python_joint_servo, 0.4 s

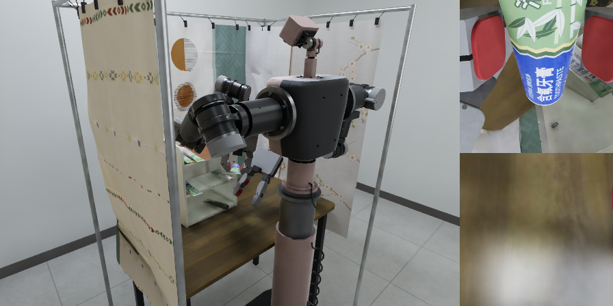R joints -86 97 90 -97 34 99 -85, 298 7 124, 0 65 -76, 100 0 0, 106. L joints -145 -103 -43 108 -30 -125 -24, 323 43 276, 37 -22 -90, 73 67 13, 37. Camera -596 848 805, 72 -60 -34, -64 -77 0
right.servo_j([-1.501, 1.695, 1.562, -1.699, 0.594, 1.727, -1.476])
right.gripper.move(0.106)
left.servo_j([-2.535, -1.795, -0.750, 1.877, -0.527, -2.179, -0.416])
left.gripper.move(0.037)

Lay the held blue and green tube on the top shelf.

left.servo_j([-2.540, -1.787, -0.756, 1.898, -0.547, -2.187, -0.394])
